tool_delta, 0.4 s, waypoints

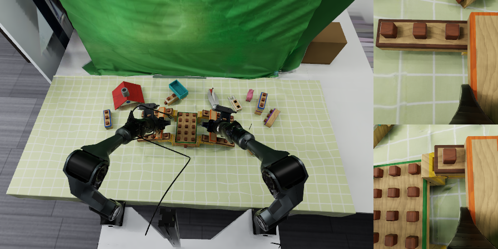R 117 902 455, -22 83 51, 96 29 -6, 31. L -122 903 470, 28 83 49, 96 -29 -6, 31. Camera 977, 0 89 46, 100 0 0

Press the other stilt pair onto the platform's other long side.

R502499502501501499469 L501499500500500499469
